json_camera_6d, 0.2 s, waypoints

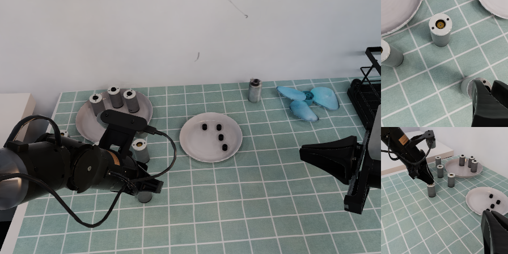R 172 38 459, -80 -11 59, 51 -65 57, 0. L -96 92 588, 24 23 94, 92 26 -30, 11. Camera 566, -5 -67 -74
{"right": {"position": [0.172, 0.038, 0.459], "rotation": [-0.315, -0.754, -0.576, 0.509, -0.646, 0.568], "gripper": 0.000}, "left": {"position": [-0.096, 0.092, 0.588], "rotation": [0.311, -0.938, 0.155, 0.920, 0.256, -0.295], "gripper": 0.011}}

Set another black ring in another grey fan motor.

{"right": {"position": [0.172, 0.038, 0.459], "rotation": [-0.315, -0.755, -0.575, 0.510, -0.646, 0.569], "gripper": 0.000}, "left": {"position": [-0.096, 0.096, 0.591], "rotation": [0.309, -0.937, 0.162, 0.922, 0.254, -0.291], "gripper": 0.004}}
